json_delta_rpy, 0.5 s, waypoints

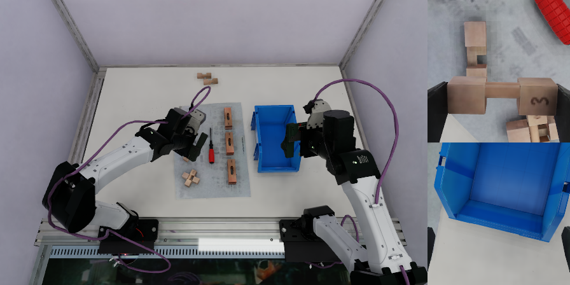R 225 -240 221, 73 27 -63, 24 -96 -13, 87. L 267 97 101, 50 -36 -79, -57 -82 2, 65. Camera -173 1 948, 48 2 -88, 1 -100 -2

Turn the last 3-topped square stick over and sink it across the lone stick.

{"right": {"position": {"x": -1.3, "y": -19.3, "z": -21.0}, "rotation": {"roll": -7.9, "pitch": 1.2, "yaw": -2.0}}, "left": {"position": {"x": 11.6, "y": 9.5, "z": -52.7}, "rotation": {"roll": 6.5, "pitch": 1.0, "yaw": 1.6}, "grip": 0.27}}
